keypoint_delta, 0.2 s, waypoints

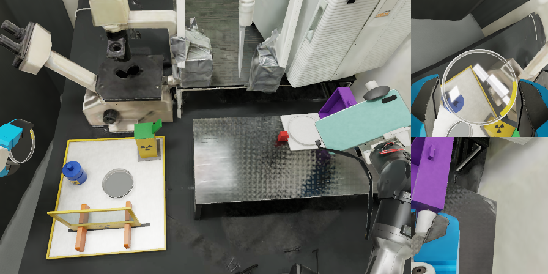R 429 586 380, 31 62 72, 84 -53 9, 17. L -421 634 343, -15 71 69, 37 -61 70, 97. Camera 856, 5 86 51, 100 -6 0

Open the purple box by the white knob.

R503503501509496500498502499 L501500499497503497500497503
